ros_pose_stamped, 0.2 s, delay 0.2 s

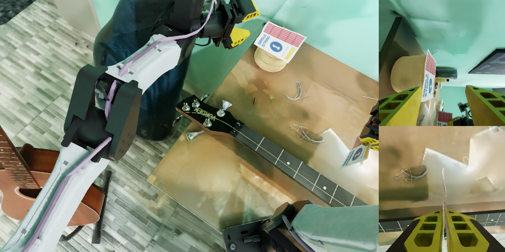R 135 -439 132, -5 -3 -100, -76 -65 6, 2. L 484 -299 112, 4 -100 -8, 2 -8 100, 59. Camera 56 -12 545, 37 -17 -91, -20 -98 10
right_pose: {position: {x: 0.1347, y: -0.4385, z: 0.1317}, orientation: {x: 0.909, y: -0.416, z: -0.017, w: 0.025}}
right_gripper: {position: 0.0024}
left_pose: {position: {x: 0.4844, y: -0.2993, z: 0.1117}, orientation: {x: 0.735, y: 0.019, z: 0.009, w: 0.677}}
left_gripper: {position: 0.0586}

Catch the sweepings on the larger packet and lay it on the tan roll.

right_pose: {position: {x: 0.1348, y: -0.4385, z: 0.1317}, orientation: {x: 0.909, y: -0.416, z: -0.017, w: 0.025}}
right_gripper: {position: 0.0000}
left_pose: {position: {x: 0.4856, y: -0.2983, z: 0.1102}, orientation: {x: 0.734, y: 0.022, z: 0.004, w: 0.679}}
left_gripper: {position: 0.0594}
